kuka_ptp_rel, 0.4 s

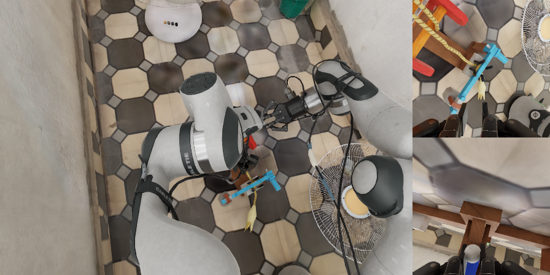R joints -28 50 6 -88 45 95 19, 583 -235 82, -13 87 -48, -92 -29 -26, 20. L joints -25 -1 3 -122 -26 106 25, 404 -61 289, -35 -32 -88, -51 -72 46, 23. Camera 308 115 1003, 27 -14 -95, -21 -97 8

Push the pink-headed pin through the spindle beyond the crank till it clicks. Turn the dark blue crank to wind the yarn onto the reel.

R: PTP_REL {A1 -1.66, A2 -6.77, A3 -0.93, A4 -8.25, A5 -0.54, A6 -0.41, A7 -2.45}
R: GRIP(0.0)
L: GRIP(23.4)
